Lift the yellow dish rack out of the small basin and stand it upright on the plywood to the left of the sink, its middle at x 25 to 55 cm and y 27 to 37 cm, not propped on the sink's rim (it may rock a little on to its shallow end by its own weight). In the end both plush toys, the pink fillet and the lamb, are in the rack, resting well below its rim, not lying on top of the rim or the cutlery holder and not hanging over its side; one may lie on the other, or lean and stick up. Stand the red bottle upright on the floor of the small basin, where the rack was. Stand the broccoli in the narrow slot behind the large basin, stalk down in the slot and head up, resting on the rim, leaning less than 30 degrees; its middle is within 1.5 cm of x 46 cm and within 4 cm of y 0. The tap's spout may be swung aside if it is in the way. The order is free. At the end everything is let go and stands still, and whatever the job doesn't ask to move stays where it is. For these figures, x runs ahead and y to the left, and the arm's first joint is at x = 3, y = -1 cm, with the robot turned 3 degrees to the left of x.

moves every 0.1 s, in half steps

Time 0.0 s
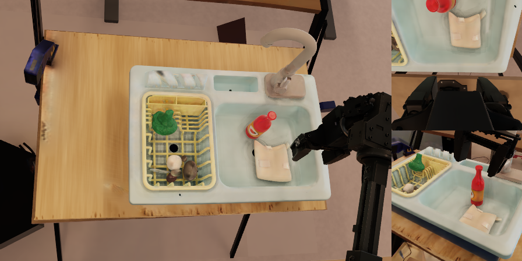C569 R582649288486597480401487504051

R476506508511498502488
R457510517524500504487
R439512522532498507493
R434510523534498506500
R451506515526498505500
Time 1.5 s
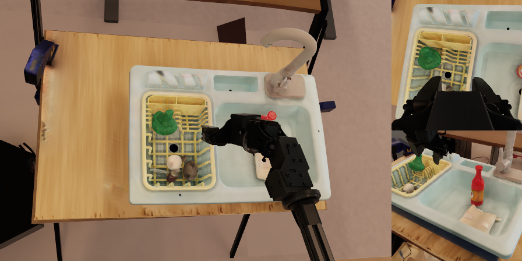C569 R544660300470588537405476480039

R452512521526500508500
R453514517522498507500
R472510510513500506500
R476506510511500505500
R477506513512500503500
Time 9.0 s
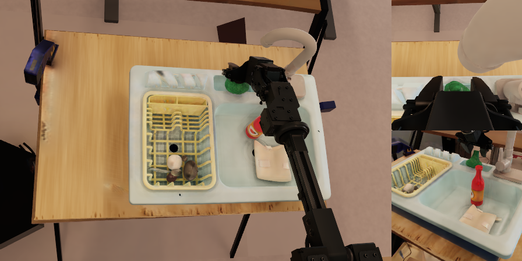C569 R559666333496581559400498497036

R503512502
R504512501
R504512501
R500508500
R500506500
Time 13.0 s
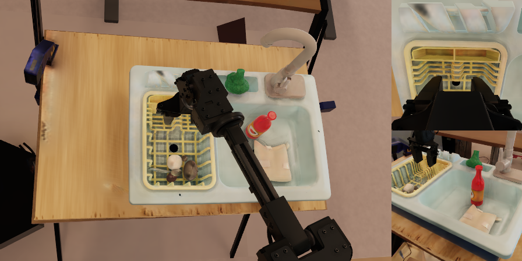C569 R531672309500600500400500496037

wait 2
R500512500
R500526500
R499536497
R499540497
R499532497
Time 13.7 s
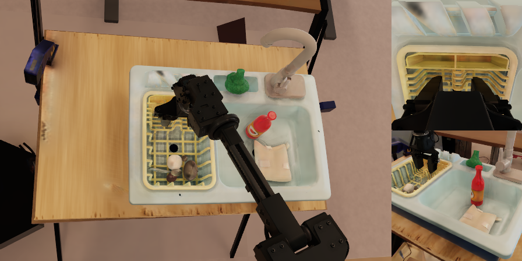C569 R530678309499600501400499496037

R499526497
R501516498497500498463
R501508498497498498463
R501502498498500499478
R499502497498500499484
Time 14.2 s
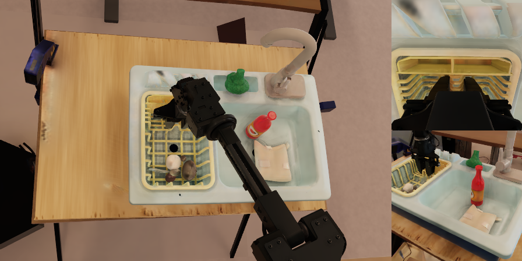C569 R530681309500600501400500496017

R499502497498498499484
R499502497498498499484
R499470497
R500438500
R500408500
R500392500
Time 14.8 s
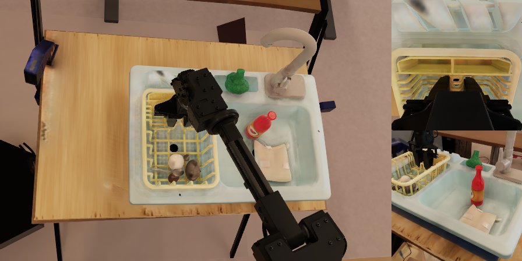C569 R530672308502600496400501495017

R501422503506500502490
R502464504506500502490
R503488499
R504488498
R504488498
R503490499
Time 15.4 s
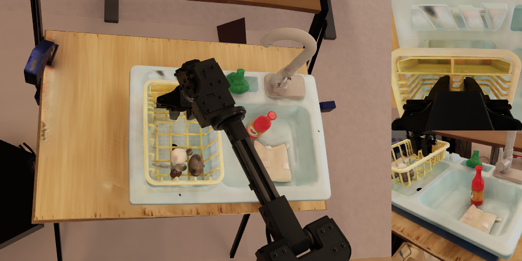C569 R530666309501600498400501495017

R503492499
R502492501
R502494501
hold
hold
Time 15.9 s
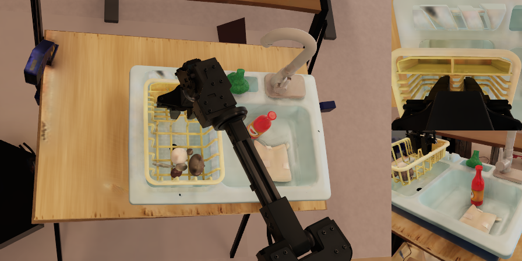C569 R530665308500600498400500495017

hold
R474504495
R451510491
R431510485
R422510479500498500490
R423514478
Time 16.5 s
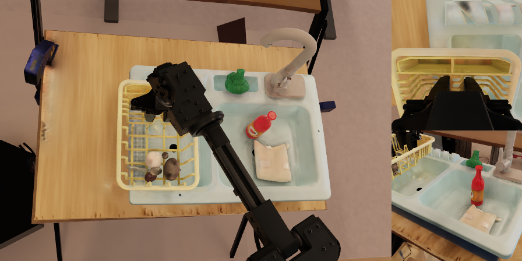C569 R517663306499600501400499497017

R450512485
R450512485
R437510482
R430512479498500499490
R421520474
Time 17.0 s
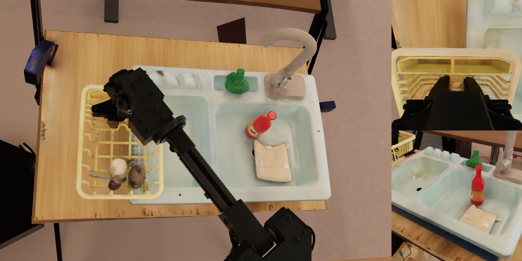C569 R504663302498600501400498497017

R425528476499496497490
R426532477
R453526483
R473548489
R484570492
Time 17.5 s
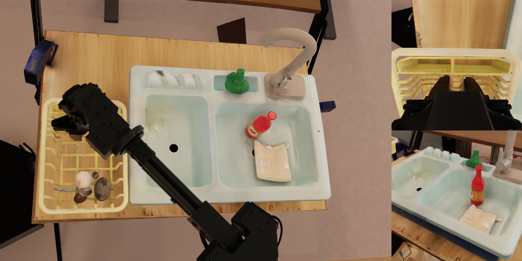C569 R490667297498600501400498494017

R484576494
R489562495
R493552496
R498552499
R501546498
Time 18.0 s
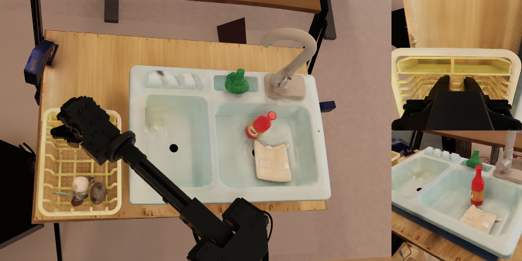C569 R488680297498600501400498495017

R501542498
R501536498
R500528500
R502524501
R503526502
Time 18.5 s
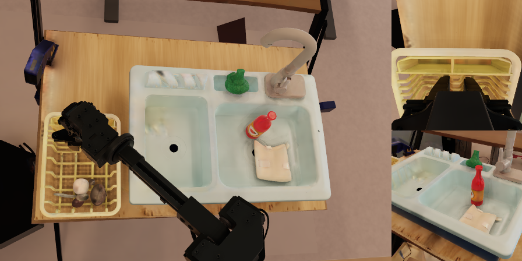C569 R488685297498600501400499495017

R505528503
R505528503
R505528503
R503520502500502500517
R502516501500500500517
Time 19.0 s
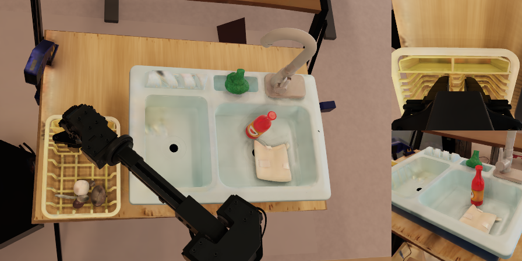C569 R488688297498600501400498495020

R500514500499500497513
R501512498
R503512499
R503514499
R502512501
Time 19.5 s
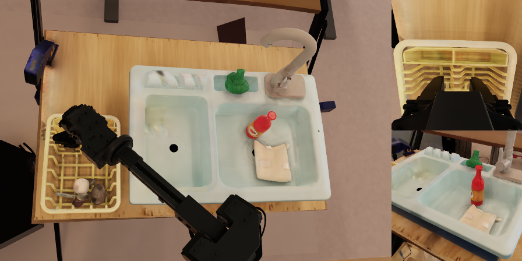C569 R488688297499600501400499495033

R500508500
hold
hold
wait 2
R500466500
R502432501
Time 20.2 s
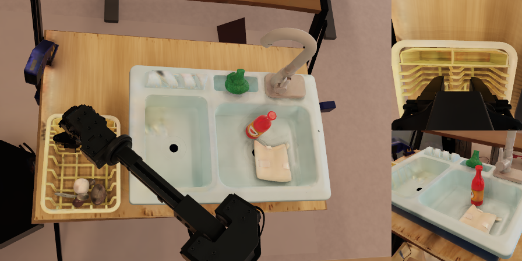C569 R489689297500600501400500495033

R504400501
R509382501
R543398505
R574422508
R588448513501500503511
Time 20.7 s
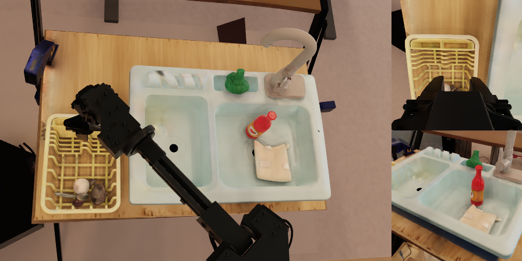C569 R497667298499600501400499495035

R586468512499502502511
R577476511500502500506
R574478511
R575480510
R579480512
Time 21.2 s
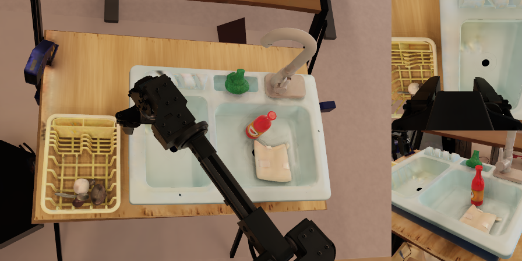C569 R516664301501600499400501496043

R548482508
R548484508
R562484508
R572484507501498503500
R550486507
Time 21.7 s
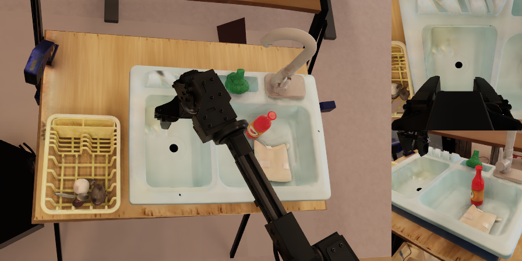C569 R530662304501600499400501496043

R549486506
R564486505
R572484505
R579482507
R577480508
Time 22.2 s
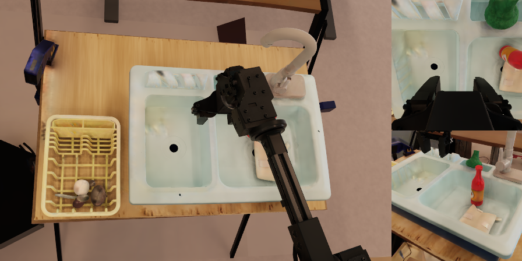C569 R546660306501600500400501495043

R577480508
R548484503
R549490502
R557492505
R560492507497500501500
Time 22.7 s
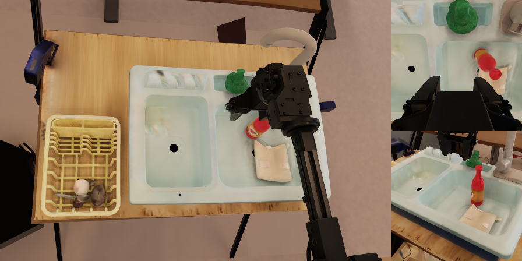C569 R560659308501600501400501495043

R550492505
R538500501
R531510501
R526512501
R522510500
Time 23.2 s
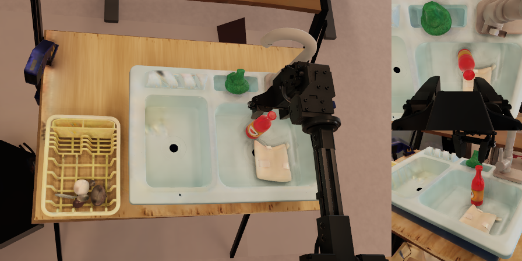C569 R568659309501600500400501496043

R518508502
R513508502
R513506502
R513506502
R514508500
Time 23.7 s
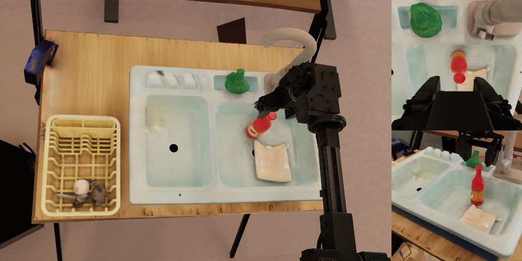C569 R572660310501600500400501496043

R509506501
R503504499
hold
hold
hold
R499520497
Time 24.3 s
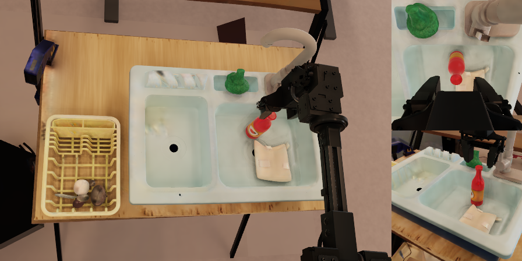C569 R573661310501600500400501496043

R499540497
R499540497
R501534498
R501520498499500502460
R499506497499498502460
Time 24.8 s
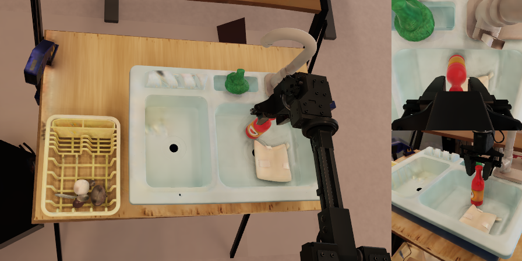C569 R573669310501600500400501496022

R500500500499498502472
R500500500499500502485
R498500499500500500486
R498500499500500500486
R500464500
R500430500
R500398500
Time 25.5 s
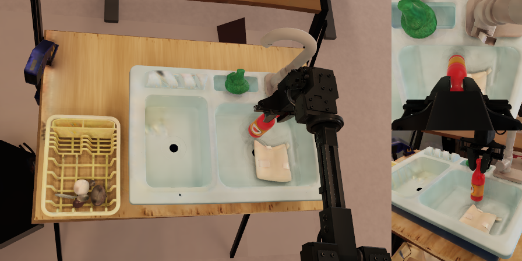C569 R573662310500600497400500495015

R499386497
R499424497
R501470498
R501490496
R501492496
R501492496
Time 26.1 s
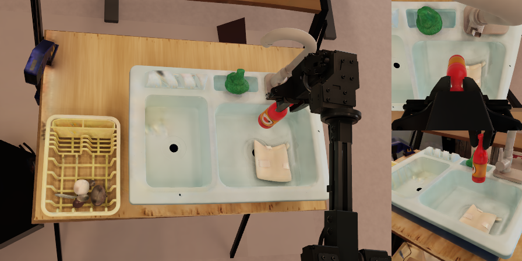C569 R573651310500600499400500495015

R501492496
R499494497
R501496498
R500496500
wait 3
R478502490500490500490
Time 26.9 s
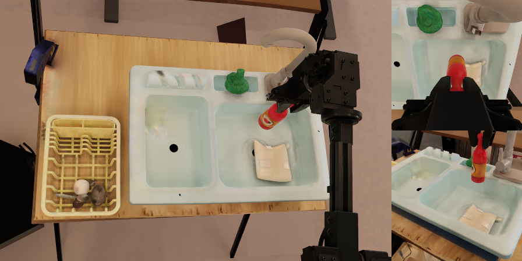C569 R573650310500600499400500495015

R455504482500480500490
R440500474502470501490
R428502471502462501490
R452500482503476499490
R452500482503476499490
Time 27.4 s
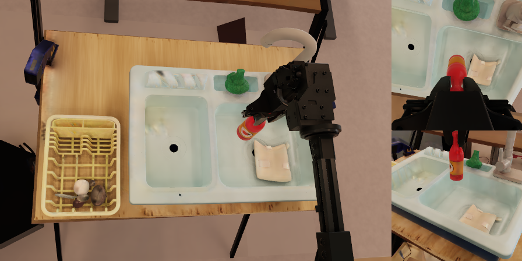C569 R561650303500600498403499474015

R440504474502468501490
R452502482502476501490
R450500481503474499490
R441502473503468499490
R430502468502462501490
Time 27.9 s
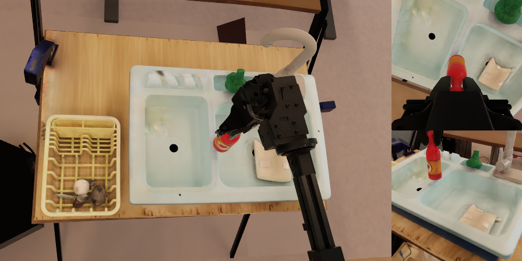C569 R548650297500600497412498452015

R426502470503460502490
R452504482502476501490
R451504479502476501490
R440506474502466501490
R447534479502472501490
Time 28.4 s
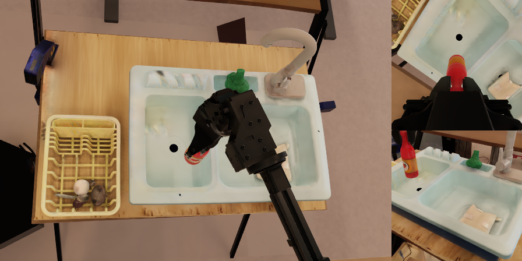C569 R535651291500600498427498431015

R465556488502484501490
R478558493498490499490
R488536497500494500490
R493530500
R496536499
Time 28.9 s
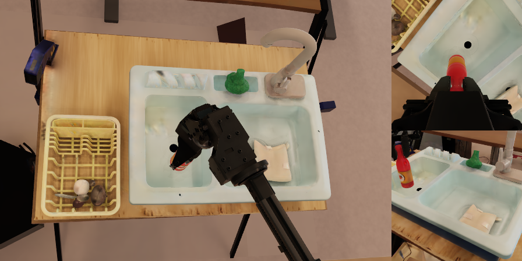C569 R532659289499600500431499428015

R496536499
R496532499
R497528501
R497522501
R497520501
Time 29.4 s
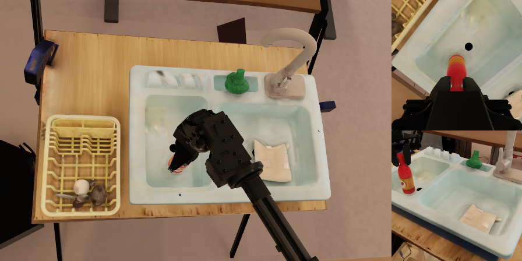C569 R532663289499600500431499428015

R497524501
R497526501
R497524501
R497518501498498499528
R497514501498498499528
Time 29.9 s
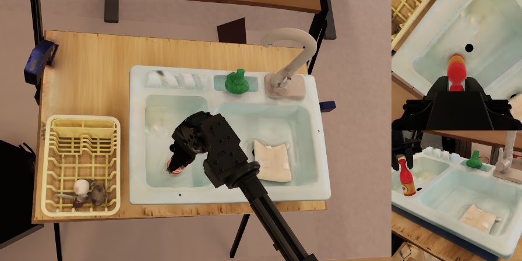C569 R532666289499600500431499428030

R497510501498498499522
R497510501
R497510501
R496510499
R498508499
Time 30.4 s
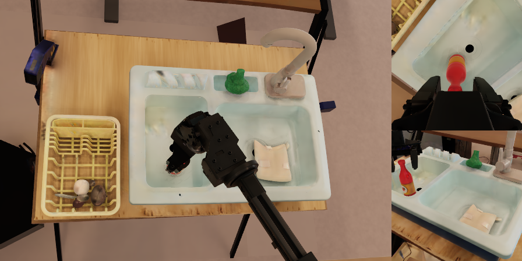C569 R531667289499600499431499427042

R498506499
hold
hold
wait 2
R500466500
R500434500
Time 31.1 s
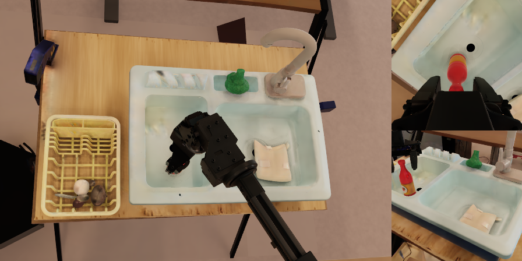C569 R531665289500600497432498427042

R531430504502498501500
R560442507503496502500
R575472507503498502477
R579498507502500501477
R578512506503500499487
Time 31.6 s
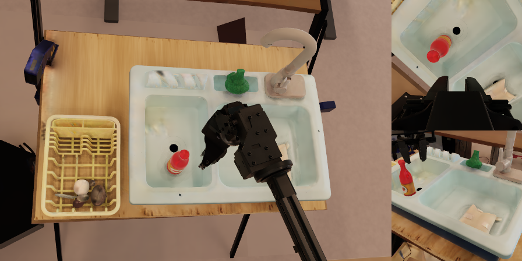C569 R544659290500600497438498421021

R578516506503502499500
R578514506502500501500
R570512506
R570516506503502499500
R573520506503498499500
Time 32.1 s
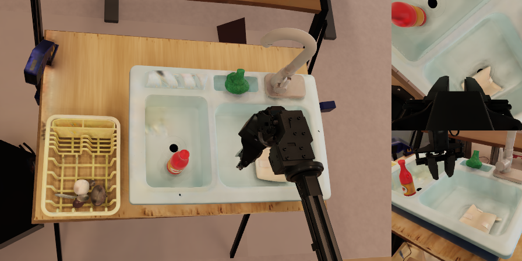C569 R559664292500600498442498419019

R576522505
R549512502
R548514501500502500500
R559522506500494500500
R564524505
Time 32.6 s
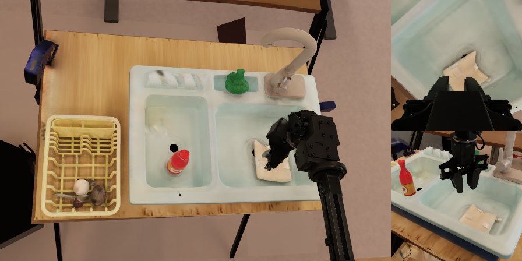C569 R575669294501600500446500416019

R546516500
R524522499499502502500
R514530500
R511532498
R511526498
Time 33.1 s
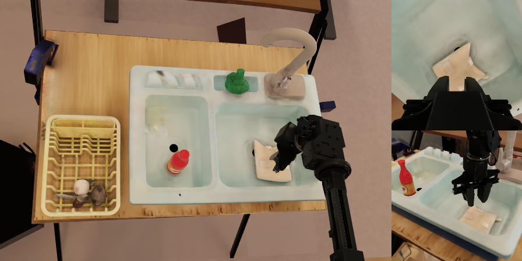C569 R580675294501600499446500416019

R508520498
R507516497
R506514499
R507514500
R507514500
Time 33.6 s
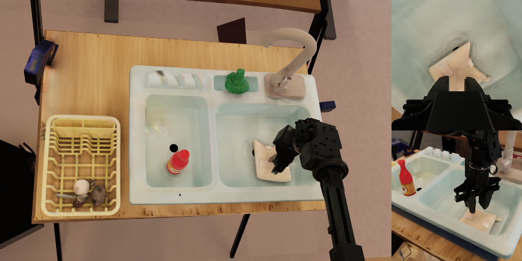C569 R581679294500600499446500416019

R506512499
R504506498
hold
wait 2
R503514499
R504528501
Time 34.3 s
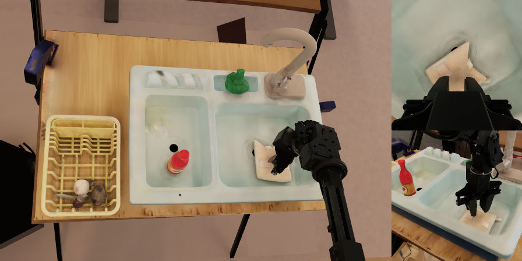C569 R582682294500600500445500416019

R503538499
R501540498
R501526498
R501512498
R501506498500500500481
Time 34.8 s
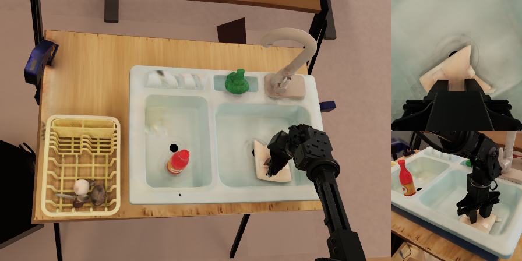C569 R582688294500600500445500416014

R501504498500500500481
R501502498500500500493
R501502498500500500492
R501502498500500500492
R500478500
R501454503
R501428503
R502410504
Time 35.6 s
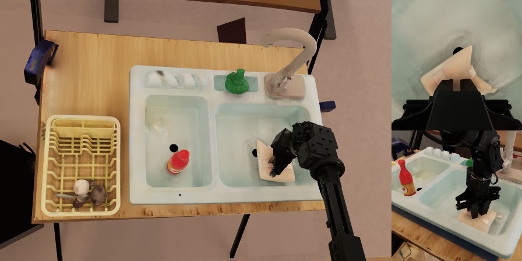C569 R582681293499600496445496416009

R502402504
R501402503
R502436501
R502470501
R499488497
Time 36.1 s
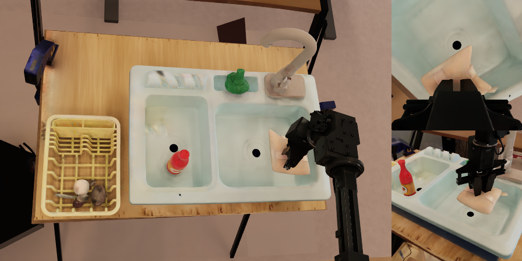C569 R582668294499600498445498416009

R499490497
R501488498
R501488498
R500492500
R500496500
hold
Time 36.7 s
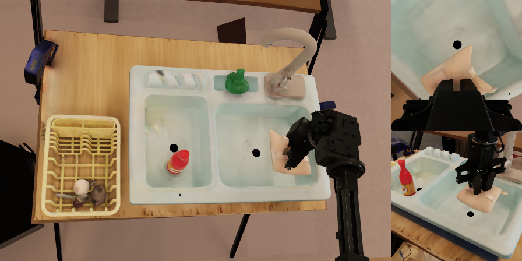C569 R582667294499600499445498416009

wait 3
R475490498497500498492
R449480497494500498492
R432474498495496497492
R427474497493494496492
R427472494493494496492
